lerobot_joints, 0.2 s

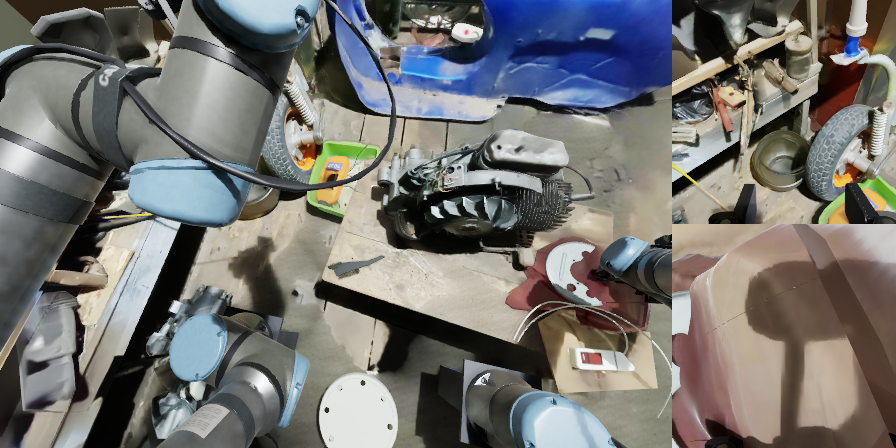R joints -117 -114 -131 -26 97 -3, 338 -590 28, 6 10 -99, -41 -90 -12, 60. L joints -101 -65 -108 -74 131 -56, 383 270 547, 43 59 -68, 80 -60 -1, 62. Camera 76 -5 850, 35 18 -92, 21 -97 -11
{"right_j1.pos": -117.1, "right_j2.pos": -113.8, "right_j3.pos": -131.5, "right_j4.pos": -26.1, "right_j5.pos": 97.4, "right_j6.pos": -2.8, "right_grip.pos": 69, "left_j1.pos": -101.3, "left_j2.pos": -65.2, "left_j3.pos": -108.0, "left_j4.pos": -74.4, "left_j5.pos": 130.9, "left_j6.pos": -56.5, "left_grip.pos": 71}

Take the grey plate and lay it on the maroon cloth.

{"right_j1.pos": -117.1, "right_j2.pos": -113.8, "right_j3.pos": -131.5, "right_j4.pos": -26.1, "right_j5.pos": 97.4, "right_j6.pos": -2.8, "right_grip.pos": 53, "left_j1.pos": -101.3, "left_j2.pos": -65.2, "left_j3.pos": -108.0, "left_j4.pos": -74.4, "left_j5.pos": 130.9, "left_j6.pos": -56.5, "left_grip.pos": 71}
